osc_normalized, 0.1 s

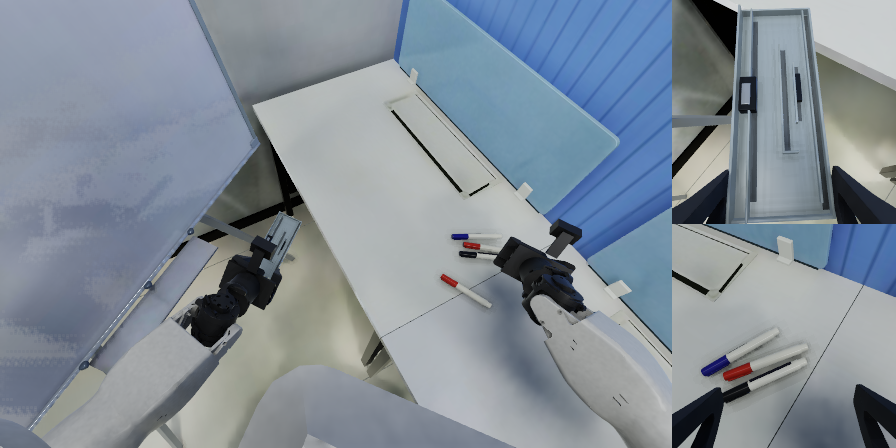R 559 -191 168, 77 -6 -64, -14 -99 -7, 81. L 332 332 132, 72 11 -68, -4 -98 -20, 60. Base. Head 22 60. Camera 132 80 817, 46 18 -87, 37 -93 0

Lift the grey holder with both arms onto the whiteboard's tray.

[-0.064, -0.073, -0.044, -0.017, -0.002, -0.014, -0.82, -0.054, 0.032, -0.008, 0.001, 0.006, -0.002, 0.57, 0.000, 0.000, 0.000, 0.000, 0.000]
